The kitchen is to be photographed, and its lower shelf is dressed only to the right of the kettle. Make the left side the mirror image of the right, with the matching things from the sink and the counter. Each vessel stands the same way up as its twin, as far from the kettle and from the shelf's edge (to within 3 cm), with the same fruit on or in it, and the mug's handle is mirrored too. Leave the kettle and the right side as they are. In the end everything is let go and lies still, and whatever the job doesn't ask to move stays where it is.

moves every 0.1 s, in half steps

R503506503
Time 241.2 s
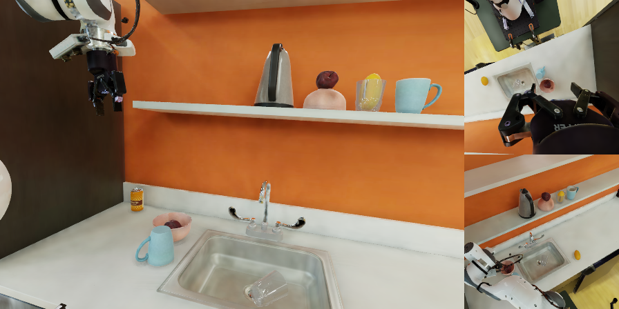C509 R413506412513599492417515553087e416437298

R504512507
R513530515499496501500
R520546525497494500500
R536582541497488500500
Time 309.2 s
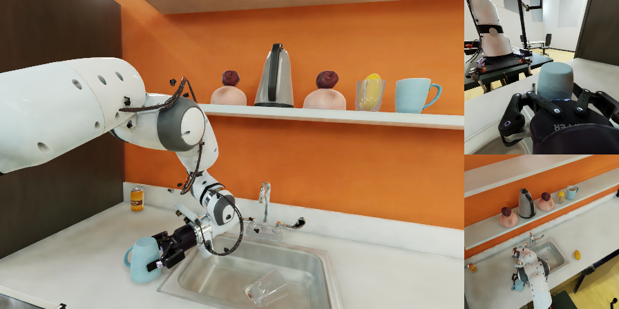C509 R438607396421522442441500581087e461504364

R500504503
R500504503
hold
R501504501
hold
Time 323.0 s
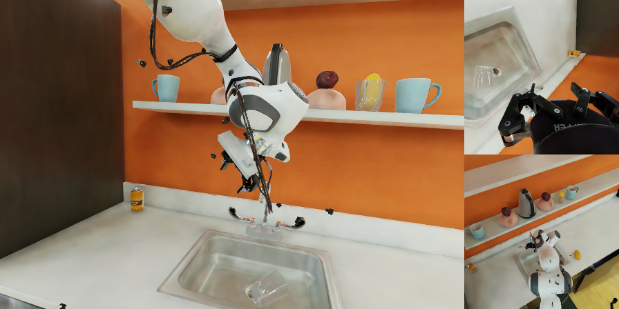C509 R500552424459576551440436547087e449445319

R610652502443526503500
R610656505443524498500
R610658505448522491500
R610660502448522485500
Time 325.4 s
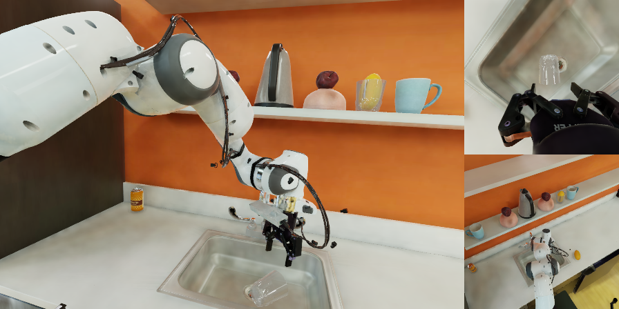C509 R542613414490599494449500586087e469486352

R497496497
R494498497
R494498497
R496498499
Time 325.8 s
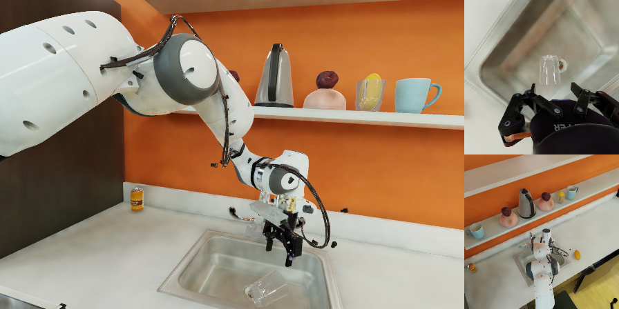C509 R542613414490599493449501586087e469487352

R496498499
R497498500
R497498500
R497502500
R496508499
R493528499
R491548497
R489580497501498499500
R489604497
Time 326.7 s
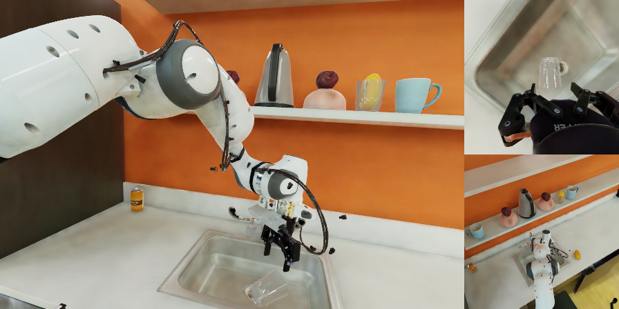C509 R540618413488599493449500586087e470489353

R493610499
R496604499
R500586503
R506568508506498497500
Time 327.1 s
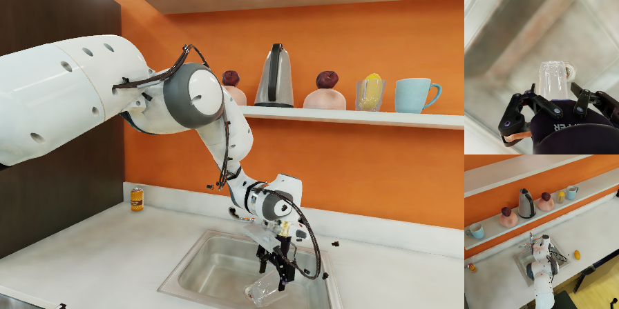C509 R537632411489599492449501586087e471496355

R509552511506498497500
R510544513506498497500
R511536511506498497500
R511530511506498497500
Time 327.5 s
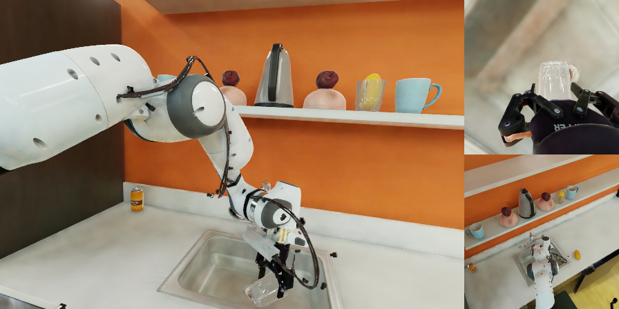C509 R537638411489599492448501586087e472500355

R511522511
R511516511
R510512513
R509512511
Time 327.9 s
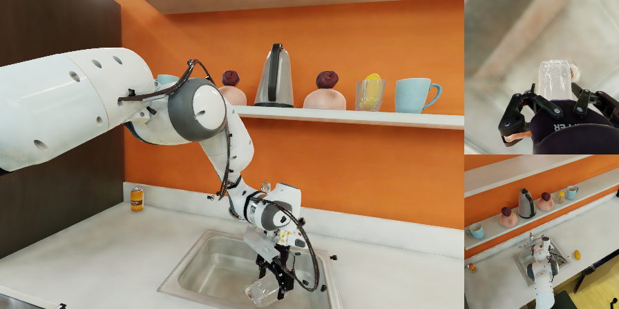C509 R538639411489599493449501586087e472501355

R506512508
R504510504
R503506503
hold
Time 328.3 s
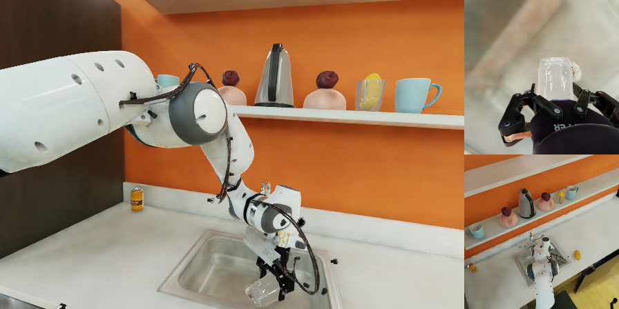C509 R538640412490599494448500585087e473502355

R500498503500500500460
R499496501500500500460
R497498500500500500460
R496498499499500501460
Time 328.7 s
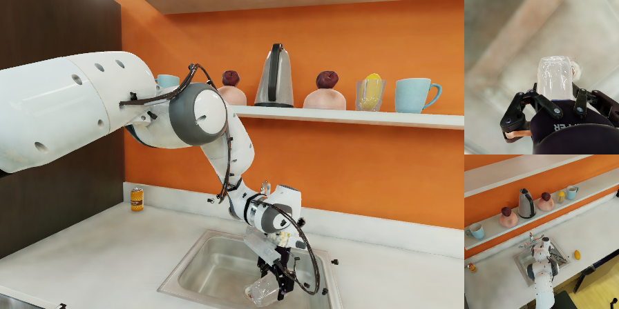C509 R539640412490599494448500585079e473502355

R496498499499500501460
R497498497499500501460
hold
hold
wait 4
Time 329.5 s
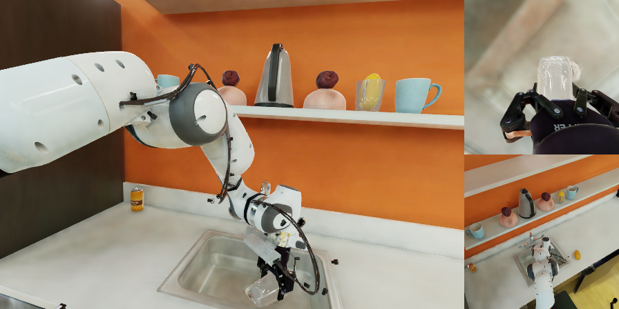C509 R538640412490599494448500585079e473502355

hold
hold
hold
R500490500
R503482500
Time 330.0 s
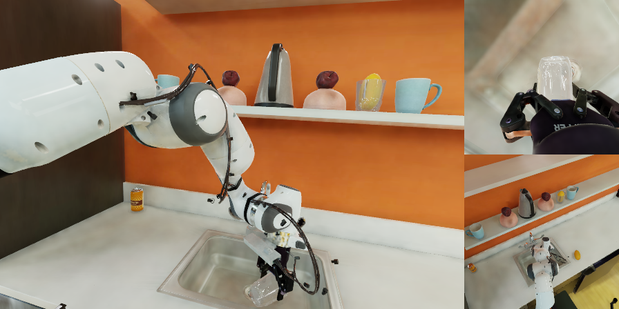C509 R538640412489599494448500585079e473502355

R503454500
R503430500
R492386503503502500490
R477354500507504501490
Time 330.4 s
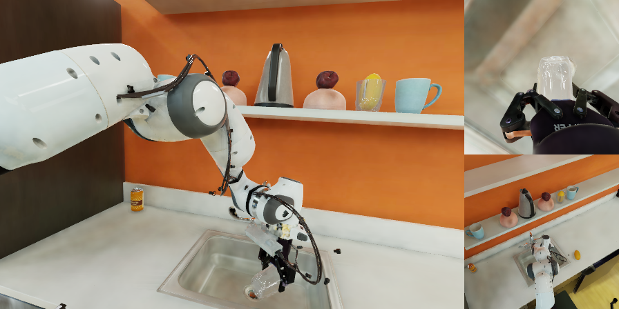C509 R539632414489599495448498585079e472497354

R458330500514506506490
R438318501518506510490
R422316499524504510490
R414318499527502510490
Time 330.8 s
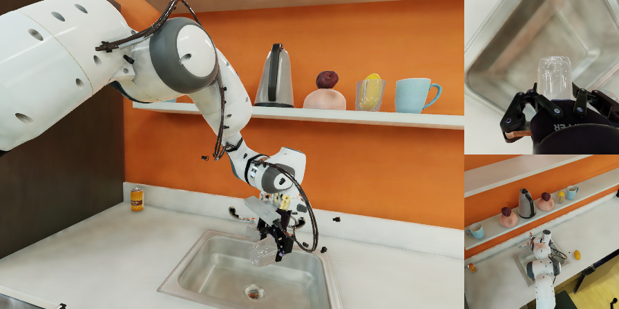C509 R535607419486599505450489586079e467479348

R409322498531500508490
R409326498534498505490
R411328500537494500490
R414332499538492495490
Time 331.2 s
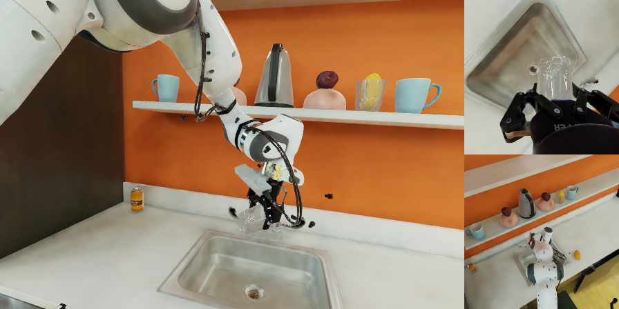C509 R523581423481596522450472582079e460460337

R415334501541488490490
R415336501544486487490
R415338501545482480490
R417340499546480475490
